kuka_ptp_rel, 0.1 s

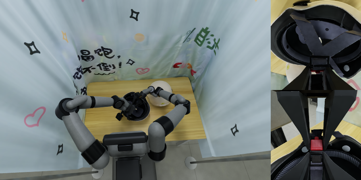R joints -59 42 -84 -78 53 -40 -89, 305 -39 177, -67 69 -27, 72 70 0, 21. L joints -110 33 -109 -121 -60 -24 -22, 289 -22 194, 25 -25 -93, 72 69 1, 21. Camera -108 -45 1221, 47 -2 -88, -7 -100 -2

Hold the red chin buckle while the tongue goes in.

R: PTP_REL {A1 0.21, A2 0.02, A3 0.19, A4 0.33, A5 -0.05, A6 -0.17, A7 -0.12}
R: GRIP(45.5)
L: GRIP(0.0)
